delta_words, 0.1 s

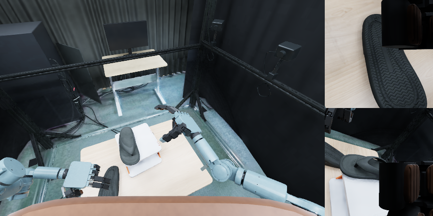R 1 503 402, -74 65 -14, 14 -5 -99, 137, tips -79 -44 123, -121 -197 98, -96 -210 93, -14 -82 61, 5 -92 53. L -361 770 244, -21 98 7, 90 16 40, 105, tips -76 59 117, -100 176 110, -76 190 107, -12 82 60, 8 92 53. Base. Camera 978, 0 68 73, 100 1 0

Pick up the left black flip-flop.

R away 1 tipaway 0 open 1t500500500i500500500m500501500r500500500l500500500 L right 3 down 11 away 2 cw 1 open 7t500500500i499502499m499502499r500500500l500500500 B500500500
